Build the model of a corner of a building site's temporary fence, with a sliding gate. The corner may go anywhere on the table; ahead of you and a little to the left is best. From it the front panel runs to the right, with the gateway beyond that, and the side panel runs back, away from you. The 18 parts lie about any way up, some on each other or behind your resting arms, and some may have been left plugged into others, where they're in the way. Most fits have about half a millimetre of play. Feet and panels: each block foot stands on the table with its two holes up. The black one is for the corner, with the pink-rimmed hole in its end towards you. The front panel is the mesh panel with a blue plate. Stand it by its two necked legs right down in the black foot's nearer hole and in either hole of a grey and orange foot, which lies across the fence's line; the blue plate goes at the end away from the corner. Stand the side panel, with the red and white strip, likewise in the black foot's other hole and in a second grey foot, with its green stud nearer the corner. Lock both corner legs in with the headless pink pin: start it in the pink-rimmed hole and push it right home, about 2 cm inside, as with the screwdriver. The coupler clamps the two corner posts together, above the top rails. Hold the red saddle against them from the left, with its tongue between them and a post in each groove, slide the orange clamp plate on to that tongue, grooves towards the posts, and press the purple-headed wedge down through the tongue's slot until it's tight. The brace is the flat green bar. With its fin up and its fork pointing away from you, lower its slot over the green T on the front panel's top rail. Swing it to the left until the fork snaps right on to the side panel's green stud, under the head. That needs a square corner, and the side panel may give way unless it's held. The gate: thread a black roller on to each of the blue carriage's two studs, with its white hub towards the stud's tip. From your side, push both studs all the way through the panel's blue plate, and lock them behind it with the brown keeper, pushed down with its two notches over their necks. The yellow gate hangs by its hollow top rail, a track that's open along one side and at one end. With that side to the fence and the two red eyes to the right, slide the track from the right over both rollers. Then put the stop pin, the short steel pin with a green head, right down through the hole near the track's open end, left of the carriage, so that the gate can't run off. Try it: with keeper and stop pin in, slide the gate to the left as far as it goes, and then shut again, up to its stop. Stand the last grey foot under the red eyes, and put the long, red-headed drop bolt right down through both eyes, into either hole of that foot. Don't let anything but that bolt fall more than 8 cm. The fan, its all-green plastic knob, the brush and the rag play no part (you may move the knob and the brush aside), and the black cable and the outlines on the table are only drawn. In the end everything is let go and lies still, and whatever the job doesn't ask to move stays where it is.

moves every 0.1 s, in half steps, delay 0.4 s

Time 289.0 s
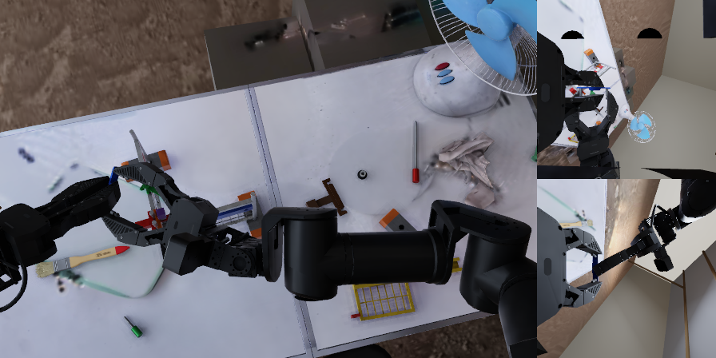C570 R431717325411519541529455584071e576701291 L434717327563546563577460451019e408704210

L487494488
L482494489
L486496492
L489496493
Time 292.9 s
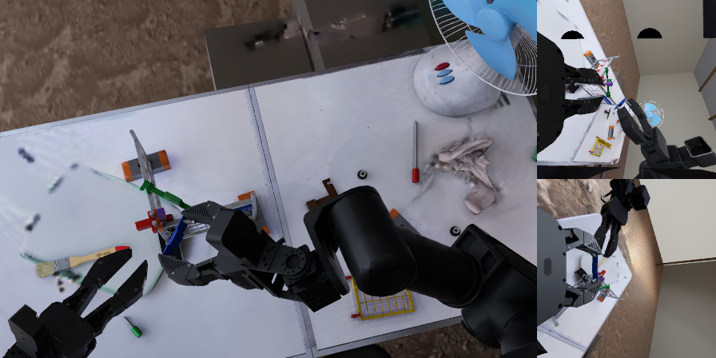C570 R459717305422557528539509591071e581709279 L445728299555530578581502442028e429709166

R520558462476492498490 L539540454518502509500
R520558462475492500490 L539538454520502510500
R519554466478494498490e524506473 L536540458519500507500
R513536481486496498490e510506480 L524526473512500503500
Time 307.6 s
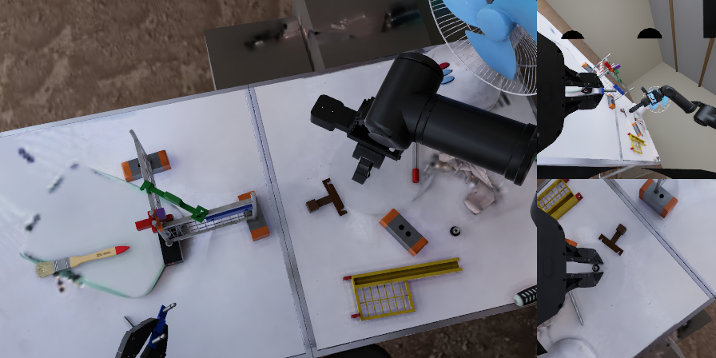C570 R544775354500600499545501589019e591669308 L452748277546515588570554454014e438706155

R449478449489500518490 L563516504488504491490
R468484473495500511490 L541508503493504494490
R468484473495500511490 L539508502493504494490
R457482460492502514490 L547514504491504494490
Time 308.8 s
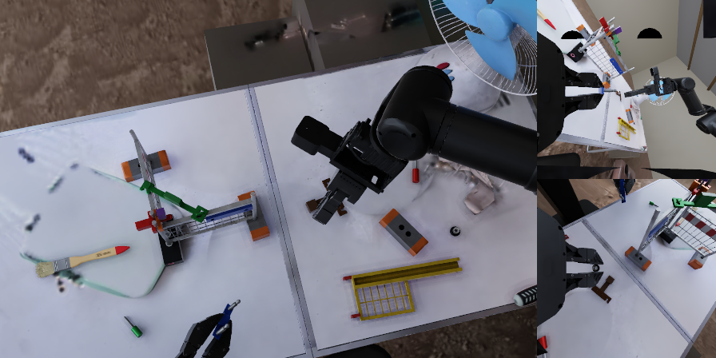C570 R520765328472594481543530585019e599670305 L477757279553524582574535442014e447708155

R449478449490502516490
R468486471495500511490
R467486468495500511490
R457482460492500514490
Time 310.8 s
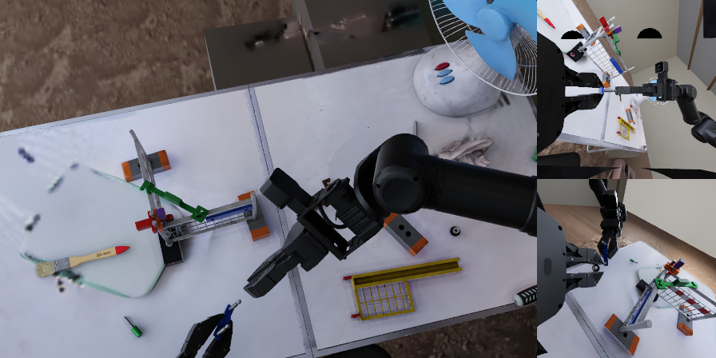C570 R489753291440570461527563572019e602681298 L478757279553524581574534442014e446708155

R487492493499500504490
R488492497
R492494500
R495494503
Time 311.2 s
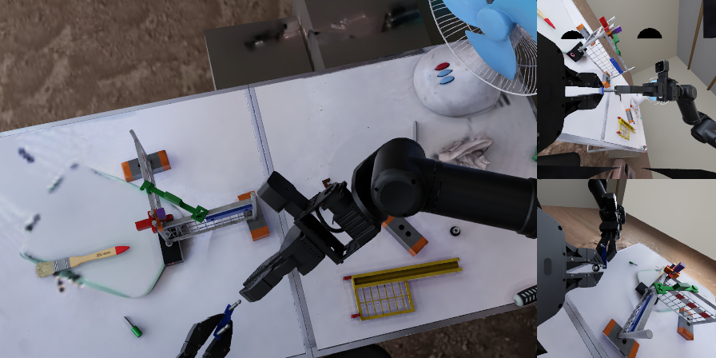C570 R487752289439569461527565572019e602682297 L478757279553524581574534442014e446708155

R495494503
R497496503
R497496503
R497496503
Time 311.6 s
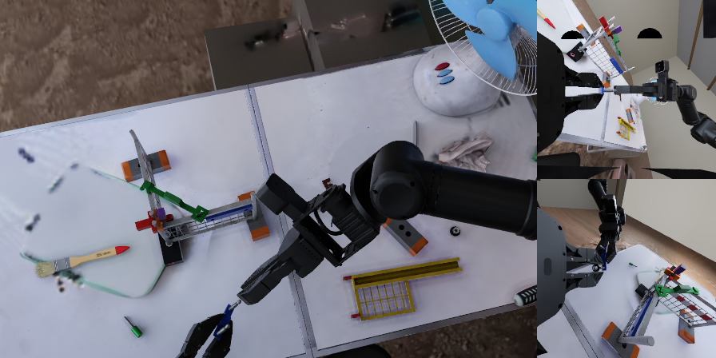C570 R486752288438568460526565571019e602682297 L478757279553524581574534442014e446708155

R497496503
R498496501
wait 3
R494504500
R488508497
R491510496
R497512495
R499512496
R498512493
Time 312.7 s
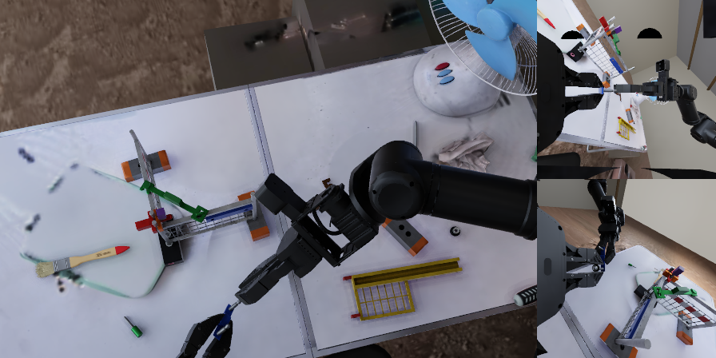C570 R485751288437567461525565572019e601682297 L478757279553524581574534442014e446708155

R498512493
R500512494
R499512496
R497512495
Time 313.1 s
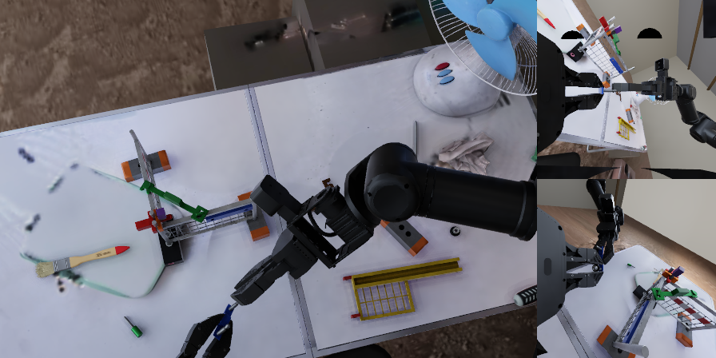C570 R483752288437567461525565572019e600683297 L478757279553524581574534442014e446708155

R497512495
R499508496
R502508494 L502496501
R502506494 L504496501
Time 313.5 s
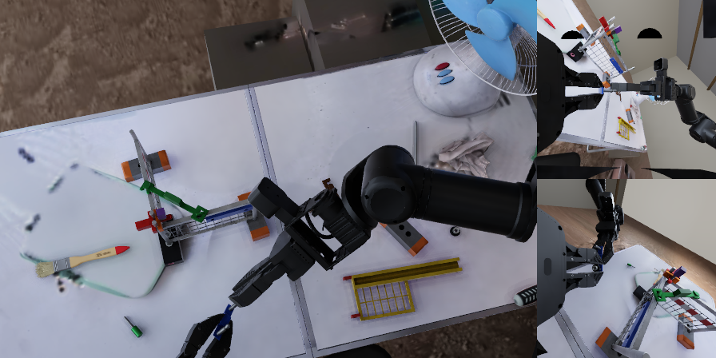C570 R482753287437567461525565572019e599684297 L478757279553524581574534442014e446708155

R502506494 L504496501
R502506494 L504496499
R502506494 L504496499
R502506494 L504496501
R501506496 L504496501
R501504496 L504496501
R501504496 L504494501
R501502496 L504494501
R501502496 L504494501
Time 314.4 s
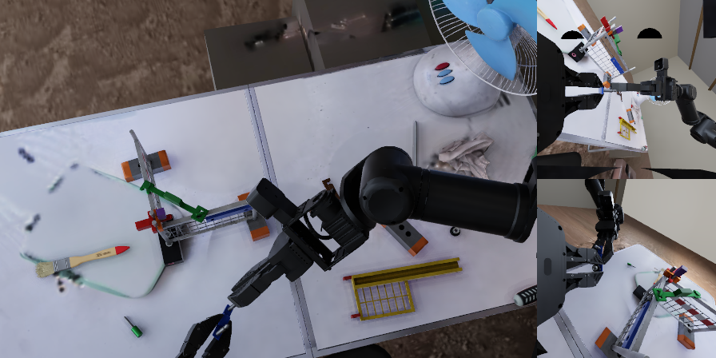C570 R482754287437568461525565572019e599684297 L477758279553525581574534442014e446708155

R501502496 L504494501
R501502496 L504494501
R501502496 L504494501
R501502496 L504494501
R501502496 L504494501
R501502496 L504494501
R504500499 L502494501
R508496500 L502494501
R512494503 L502494501
R513494506 L501496502
R511496505
R507496504 L496504501
R504498507 L492510498
R502498507 L492512500
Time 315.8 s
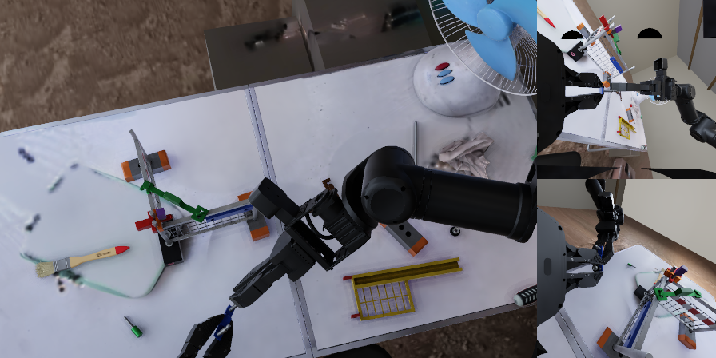C570 R483753287437567460525566571019e599684297 L478757279553524581574534442014e446708155

R502498507 L492512500
R502498507 L490512499
R502498507 L490512499
R504500507 L490512499
R502500507 L490512497
R502500507 L490512497
R502500507 L492512500
R503500505 L492512500
R503500505 L492512498
R503500505 L492512498
R503500505 L492512498
R501500504 L492512498
L492512498
L492510498
L494508498
L499506498
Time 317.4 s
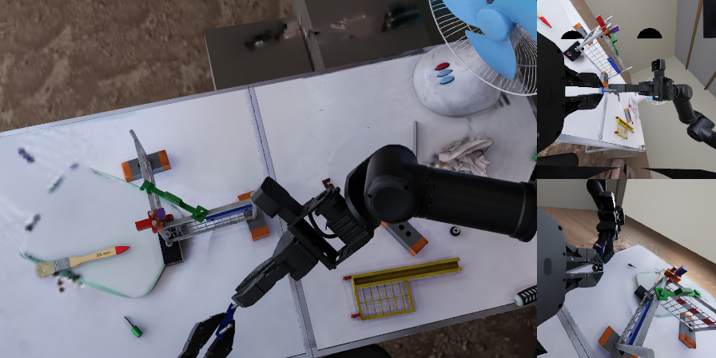C570 R484753287438567460525566571019e600683297 L479756279554522581574535442014e446708155

L499506498
L499506498
L499506498
L499506498
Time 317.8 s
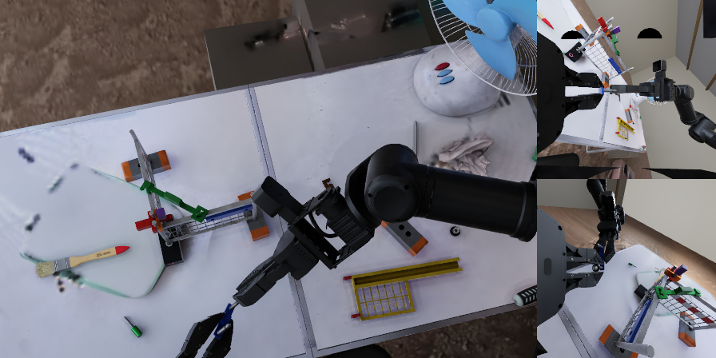C570 R484753288438568461526565571019e600683297 L478756279553523582574535442014e446708155

L499506498
L498504499
hold
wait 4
R501500498
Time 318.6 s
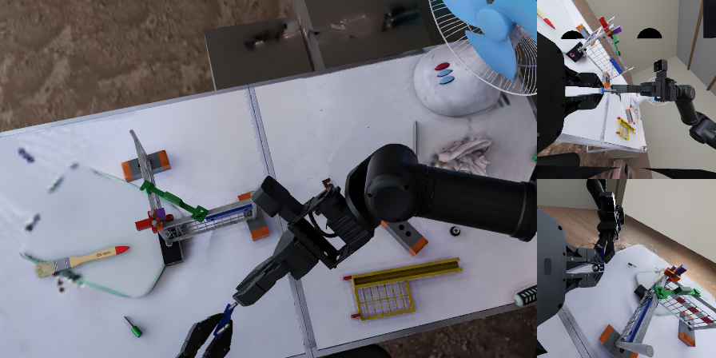C570 R484753288438568461525565571019e600683297 L478757279553524582574534442014e446708155

R499502498
R497504495
R497504495
R499506496
R500510494
R498510493
R498512491
R498512491
R501510490
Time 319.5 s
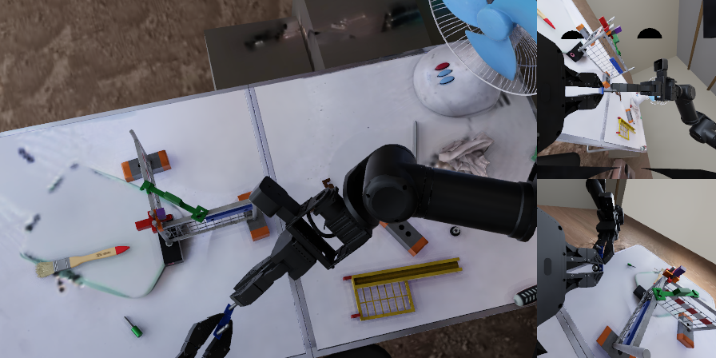C570 R483753288437567461525565572019e599684297 L478757279553524581574534442014e446708155

R503508490 L504498499
R503506490 L504496499
R503506490 L504496499
R503506490 L504496499
